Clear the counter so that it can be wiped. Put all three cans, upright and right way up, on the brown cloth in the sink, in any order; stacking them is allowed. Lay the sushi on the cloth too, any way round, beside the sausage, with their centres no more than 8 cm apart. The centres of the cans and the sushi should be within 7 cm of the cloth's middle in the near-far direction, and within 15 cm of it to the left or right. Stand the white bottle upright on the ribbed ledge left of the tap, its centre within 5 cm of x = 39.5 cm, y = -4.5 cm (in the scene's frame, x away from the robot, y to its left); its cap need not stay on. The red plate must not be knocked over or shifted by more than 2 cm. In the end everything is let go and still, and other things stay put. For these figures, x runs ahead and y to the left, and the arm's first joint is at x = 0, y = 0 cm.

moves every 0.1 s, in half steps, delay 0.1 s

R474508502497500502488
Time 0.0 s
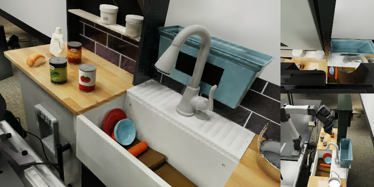C531 R505522375547569555576500435074

R445514503494500502488
R424522504492502506500
R412536498487504509500
R416556490481510514500
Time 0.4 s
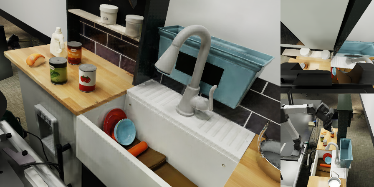C531 R497519379546566559578501438063

R418572483473512517500
R419576485471514518500
R423574487470514517500
R424574491467514516500
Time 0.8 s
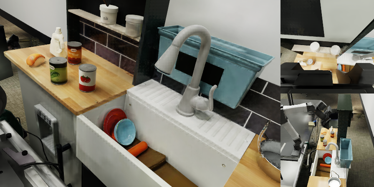C531 R483521382542570558579503439062

R426578494466512518500
R429572498466512515500
R431558501472512513500
R431546504477514509500
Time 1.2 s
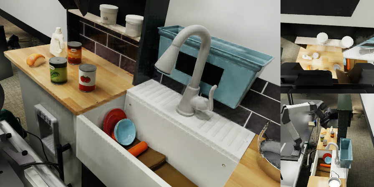C531 R470530385537579550579502439062

R430542506480514507500
R429544505479514505500
R431546504481512504500
R432546502482514503500
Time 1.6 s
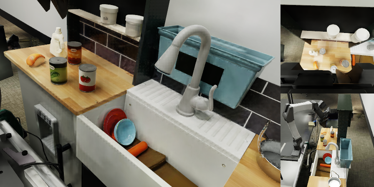C531 R455534389533583544578502438062

R433544500484514502500
R432542502484514502500
R432544502486514501500
R438542503484512499500
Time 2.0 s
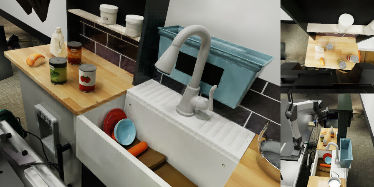C531 R444538392531585542577503436062

R447540499486512498500
R459536498486512498500
R480530493488510497500
R486528491488508494500
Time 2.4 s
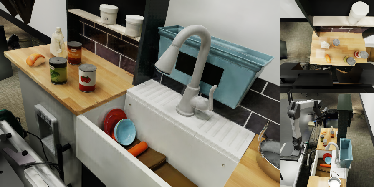C531 R434542394530587539576503435062

R487526489488508494500
R484526492488506494500
R484528492488504494500
R490528490488504494500
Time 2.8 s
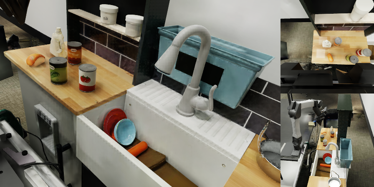C531 R430543395530587539574504433062

R490528490487504492500
R490526490487504492500
R490526490488504494500
R498526487488504494500
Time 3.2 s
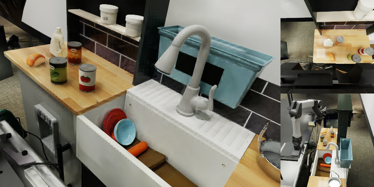C531 R427544396530587538574504433062

R504524485487504492500
R504524485487502492500
R507524485487502492500
R507522485487502492500
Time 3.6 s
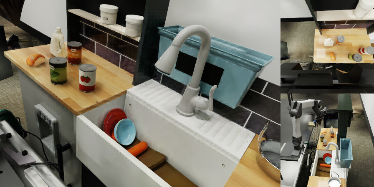C531 R427544396530588538573504432062

R507522485487502492500
R505520486490502493500
R503512490494500495500
R502504493
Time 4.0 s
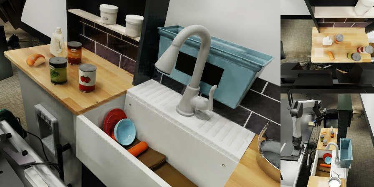C531 R427546395533588533573499432062

hold
hold
hold
hold
